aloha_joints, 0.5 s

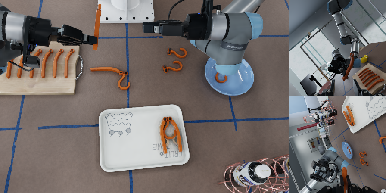R joints 41 -65 82 17 124 132, 420 -107 260, 0 96 -28, -40 -26 -88, 10. L joints -36 -124 -74 -214 -114 15, 409 54 302, -1 -100 -1, -76 2 -65, 44. Camera 857 -12 814, -41 8 -91, 7 100 6
[-0.624, -2.161, -1.284, -3.743, -1.982, 0.258, 0.50, 0.707, -1.138, 1.434, 0.293, 2.165, 2.304, 0.11]

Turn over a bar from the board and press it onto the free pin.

[-0.624, -2.161, -1.284, -3.746, -1.981, 0.256, 0.50, 0.627, -0.924, 1.221, 0.568, 1.982, 2.506, 0.00]
